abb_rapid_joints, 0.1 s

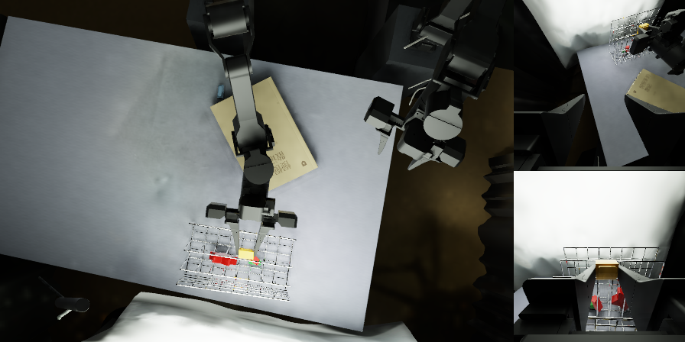R joints 23 125 71 49 19 2, 570 -66 147, 99 8 -8, 8 -100 0, 27. L joints -12 71 72 -49 1 6, 329 179 244, 64 -15 -75, -29 -96 -5, 60. Camera 460 -75 1239, -5 0 -100, -20 98 1
T_ROB_R: MoveAbsJ [23.2,125.1,71.4,48.9,18.8,1.6], vmax, fine, tool0;
T_ROB_R: g_MoveTo 27.5;
T_ROB_L: MoveAbsJ [-11.6,71.1,71.7,-49.5,1.0,5.7], vmax, fine, tool0;
T_ROB_L: g_MoveTo 60.1;

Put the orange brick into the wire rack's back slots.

T_ROB_R: MoveAbsJ [21.7,131.8,82.3,45.8,19.4,1.4], vmax, fine, tool0;
T_ROB_R: g_MoveTo 0.0;
T_ROB_L: g_MoveTo 59.7;
